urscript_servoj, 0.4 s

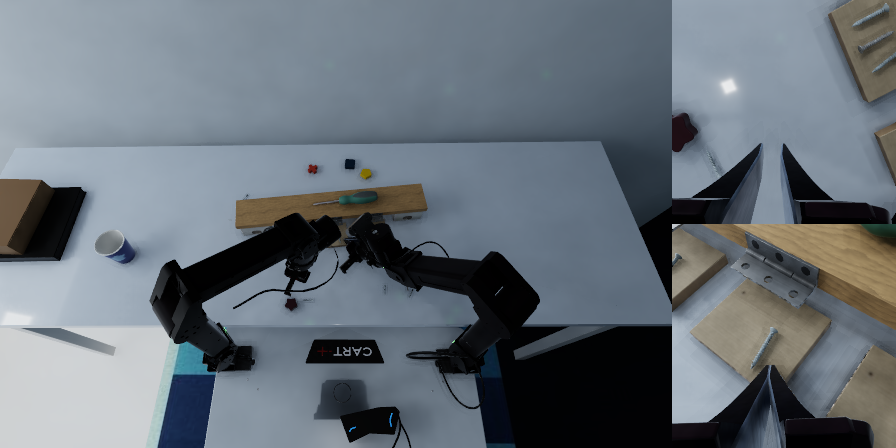R joints 41 93 39 19 -3 -2, 306 -12 21, 56 59 -58, 72 -70 -1, 1. L joints -51 91 71 -69 -10 -118, 205 108 67, 14 11 -98, 93 -36 9, 12. Camera -145 6 933, 49 1 -87, 1 -100 -1
servoj([0.7165, 1.6219, 0.6833, 0.3278, -0.0473, -0.0341]) # right
rq_move(253) # right
servoj([-0.8965, 1.5861, 1.2474, -1.2098, -0.1688, -2.0639]) # left
rq_move(221) # left

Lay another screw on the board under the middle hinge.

servoj([0.7184, 1.6241, 0.6906, 0.3034, -0.0423, -0.0293]) # right
rq_move(249) # right
servoj([-1.0065, 1.6352, 1.2461, -1.2857, -0.1285, -2.3931]) # left
rq_move(192) # left
